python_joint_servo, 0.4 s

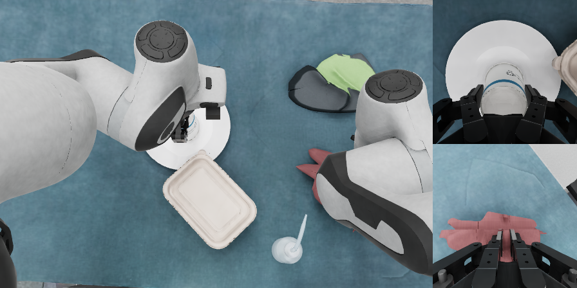R joints 2 -10 -10 -165 -26 134 94, 264 -329 89, -31 -25 -92, -81 58 12, 10. L joints -10 11 -14 -144 5 155 15, 422 51 66, 0 0 -100, -100 -2 0, 56. Camera 152 -24 889, 25 0 -97, 2 -100 0
right.servo_j([0.042, -0.178, -0.172, -2.873, -0.452, 2.346, 1.634])
right.gripper.move(0.010)
left.servo_j([-0.177, 0.199, -0.247, -2.511, 0.095, 2.703, 0.263])
left.gripper.move(0.056)

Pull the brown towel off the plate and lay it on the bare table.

right.servo_j([0.008, -0.144, -0.192, -2.906, -0.517, 2.419, 1.650])
right.gripper.move(0.000)
left.servo_j([-0.183, 0.200, -0.241, -2.509, 0.107, 2.703, 0.251])
